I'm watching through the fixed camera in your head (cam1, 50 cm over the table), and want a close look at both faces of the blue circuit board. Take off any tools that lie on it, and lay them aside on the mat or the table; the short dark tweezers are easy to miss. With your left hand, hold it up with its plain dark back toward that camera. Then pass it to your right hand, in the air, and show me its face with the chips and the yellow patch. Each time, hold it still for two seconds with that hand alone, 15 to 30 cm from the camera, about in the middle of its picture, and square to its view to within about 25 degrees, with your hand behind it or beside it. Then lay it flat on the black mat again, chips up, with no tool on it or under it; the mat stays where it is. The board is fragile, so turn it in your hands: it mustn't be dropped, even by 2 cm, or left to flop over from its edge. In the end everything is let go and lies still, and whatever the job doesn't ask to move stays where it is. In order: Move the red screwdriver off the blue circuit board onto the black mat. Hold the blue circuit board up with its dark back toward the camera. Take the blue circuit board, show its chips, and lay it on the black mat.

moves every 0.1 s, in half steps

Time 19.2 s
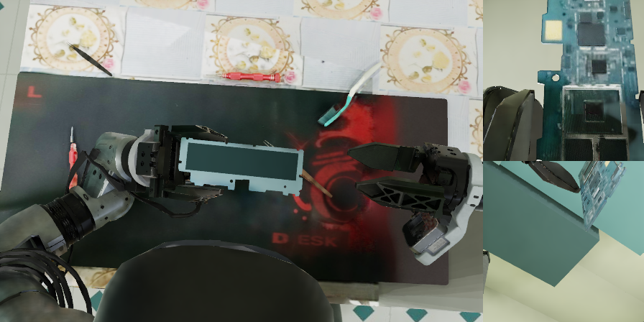C580 R527621271401499516492417445073e577616220 L499618269575437483510485598045e436633245

hold
hold
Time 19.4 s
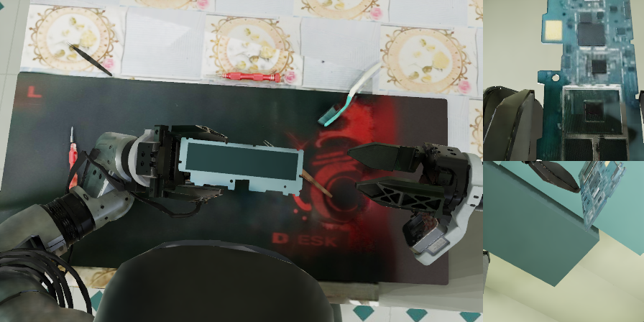C580 R527621271401499516492417445073e577616220 L499618269575437483510485598045e436633245

hold
hold
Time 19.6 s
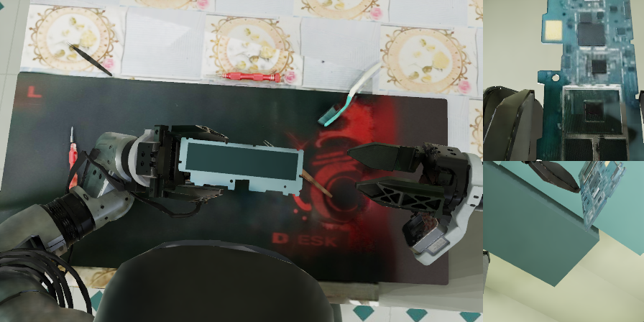C580 R527621271401499516492417445073e577616220 L499618269575437483510485598045e436633245

hold
hold
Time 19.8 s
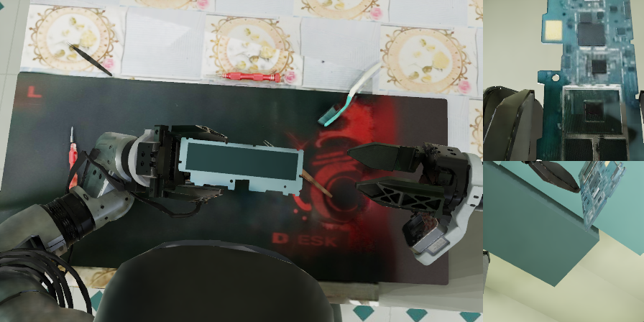C580 R527621271401499516492417445073e577616220 L499618269575437483510485598045e436633245

hold
hold
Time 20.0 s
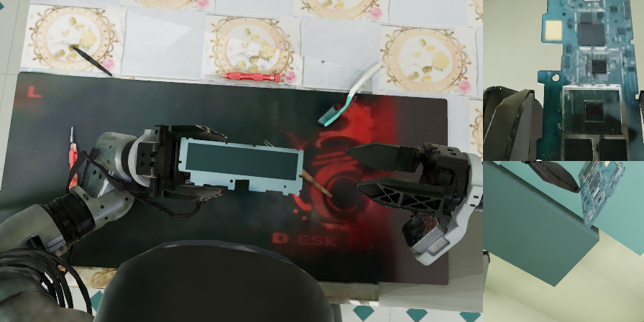C580 R527621271401499516492417445073e577616220 L499618269575437483510485598045e436633245

hold
hold
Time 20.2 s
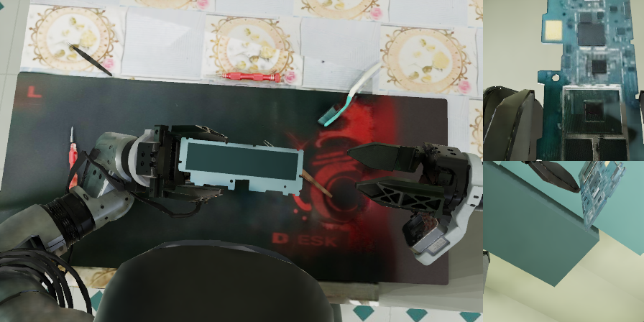C580 R527621271401499516492417445073e577616220 L499618269575437483510485598045e436633245

hold
R496500502 L500500502488502503500
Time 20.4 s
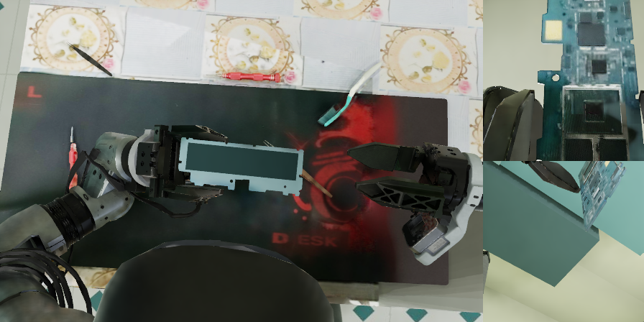C580 R527621272401499516492417445073e577616220 L499618269576437483510486598045e435633245

R492500502 L498500504476502503500
R488498503 L498500504460504504500
